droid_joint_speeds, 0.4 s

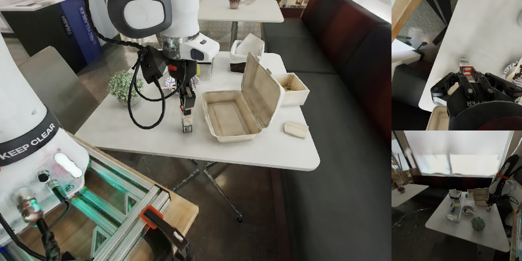R joints 2 10 -17 -162 23 172 3, 333 -128 88, 0 0 -100, 66 75 0, 30. Camera -40 -398 442, 60 38 -70, 51 -86 -2

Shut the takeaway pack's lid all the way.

[-0.03, 0.01, 0.03, 0.01, 0.03, -0.01, -0.04, 0.27]
